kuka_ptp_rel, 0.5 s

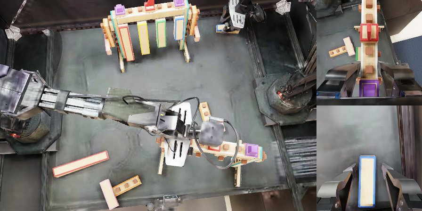R joints -74 16 27 21 42 98, 355 -310 19, 4 26 -97, 99 -16 0, 49. L joints -16 21 -24 0 65 -2, -163 -68 250, -13 -48 -87, -97 26 0, 31. Camera -273 25 910, 32 -2 -95, -11 -99 -1

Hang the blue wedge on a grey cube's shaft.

R: PTP_REL {A1 0.17, A2 0.16, A3 0.20, A4 -0.11, A5 -0.40, A6 0.42}
R: GRIP(43.6)
L: PTP_REL {A1 0.00, A2 -0.04, A3 -0.09, A4 0.00, A5 0.13, A6 0.00}
L: GRIP(0.0)
